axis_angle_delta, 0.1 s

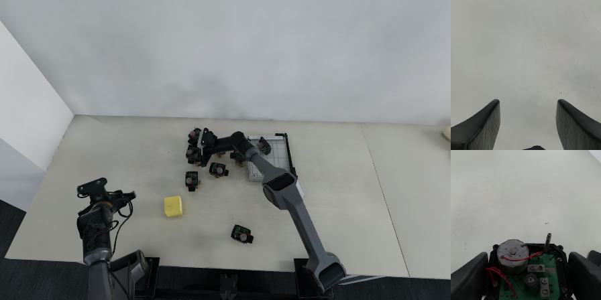R 456 157 70, 10 86 -50, 99 -12 -1, 64. L 197 386 171, 58 28 -77, 44 -90 0, 45. Camera -94 -2 937, 54 2 -84, 4 -100 0

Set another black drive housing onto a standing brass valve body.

right position: 0.6 0.2 -1.4; rotation: -0.48 -0.66 -0.58 0.6; gripper: 5.0
left position: 0.0 0.0 0.0
